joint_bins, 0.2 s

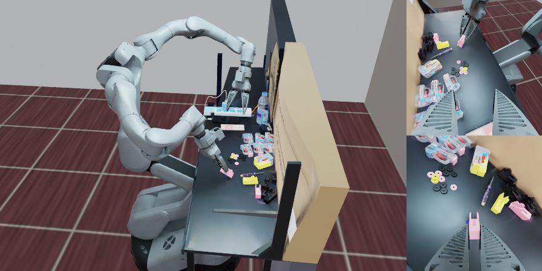R joints -20 -60 -82 -133 113 -56 -63, 462 -118 62, 46 9 -88, 64 -72 26, 24. L joints -32 48 150 -66 -63 -27 -75, 502 232 191, -16 -55 -82, -96 28 0, 85. Camera 511 -1551 1239, -9 82 -56, 99 10 0

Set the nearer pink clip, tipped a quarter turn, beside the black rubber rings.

151 161 114 158 156 107 130 0 128 128 128 128 128 128 128 181
